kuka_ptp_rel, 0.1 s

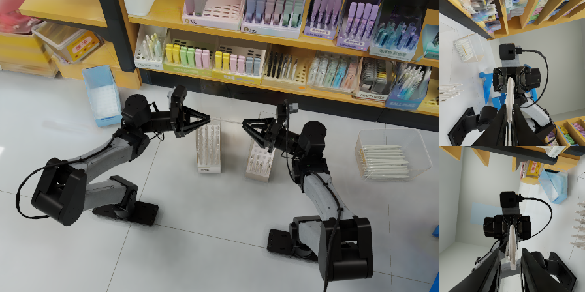R joints 17 54 24 35 -59 82, 213 -58 282, 24 97 4, 20 -1 -98, 22. L joints -17 53 22 38 59 -84, 212 61 278, 25 -97 5, -21 0 98, 7. Camera -379 -109 1100, 52 12 -84, 21 -98 0

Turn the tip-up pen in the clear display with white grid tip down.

R: PTP_REL {A1 0.43, A2 -0.10, A3 -0.08, A4 -0.18, A5 0.43, A6 -0.07}
R: GRIP(18.7)
L: GRIP(0.0)
